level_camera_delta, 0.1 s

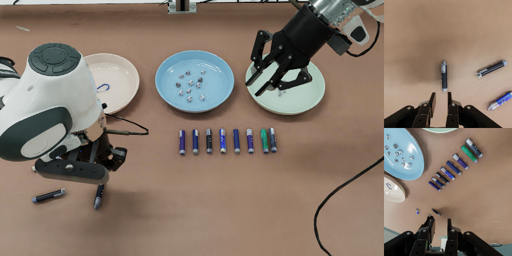R 130 640 526, -58 76 -28, 63 21 -75, 25. L -188 788 416, -1 100 0, -99 -1 12, 24. Camera 854, 1 83 55, 100 -1 0

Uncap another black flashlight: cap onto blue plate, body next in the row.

R500500500500500500501 L496519488500500499515
